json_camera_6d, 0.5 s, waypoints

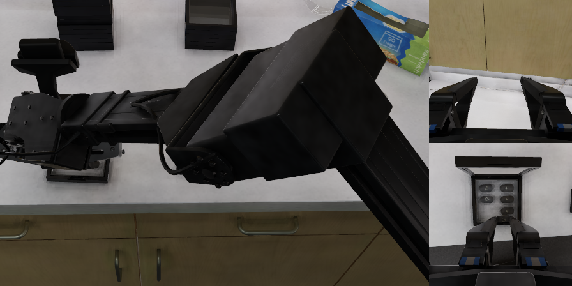R -192 20 749, 1 16 99, 100 -1 0, 20. L -384 -83 272, -26 -87 42, 96 -17 24, 65. Camera 701, 9 -55 -83
{"right": {"position": [-0.192, 0.020, 0.749], "rotation": [-0.011, -0.986, 0.165, 1.000, -0.011, -0.004], "gripper": 0.020}, "left": {"position": [-0.384, -0.083, 0.272], "rotation": [0.132, -0.468, -0.874, 0.955, -0.175, 0.238], "gripper": 0.065}}

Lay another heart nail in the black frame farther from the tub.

{"right": {"position": [-0.220, 0.022, 0.763], "rotation": [0.051, -0.993, 0.108, 0.998, 0.053, 0.017], "gripper": 0.015}, "left": {"position": [-0.384, -0.083, 0.271], "rotation": [0.132, -0.468, -0.874, 0.955, -0.174, 0.238], "gripper": 0.065}}
